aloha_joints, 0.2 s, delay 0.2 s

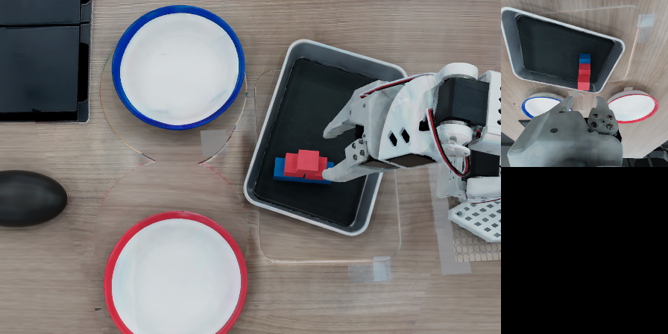R joints 7 -51 42 72 100, 161 -13 111, 44 -4 -90, 3 100 -2, 29. Camera 234 124 666, 0 -21 -98, -100 -2 0
[0.124, -0.891, 0.736, 1.255, 1.740, 0.25]

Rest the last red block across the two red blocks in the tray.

[0.137, -0.892, 0.721, 1.268, 1.738, 0.25]
